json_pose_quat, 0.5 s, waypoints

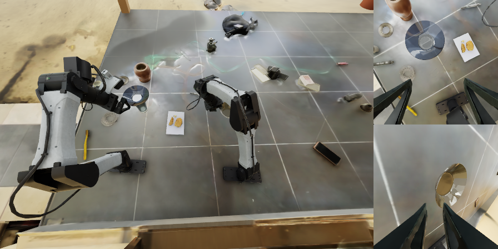R 374 -182 71, 11 -54 -84, 17 -82 55, 31. L 234 316 261, 42 -18 -89, -38 -92 1, 98. Camera -95 1 750, 45 1 -89, 7 -100 3
{"right": {"position": [0.374, -0.182, 0.071], "rotation": [0.285, 0.953, 0.096, 0.026], "gripper": 0.031}, "left": {"position": [0.234, 0.316, 0.261], "rotation": [0.049, 0.953, -0.188, 0.232], "gripper": 0.098}}

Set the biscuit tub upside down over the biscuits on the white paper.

{"right": {"position": [0.379, -0.209, 0.034], "rotation": [0.285, 0.953, 0.097, 0.020], "gripper": 0.032}}
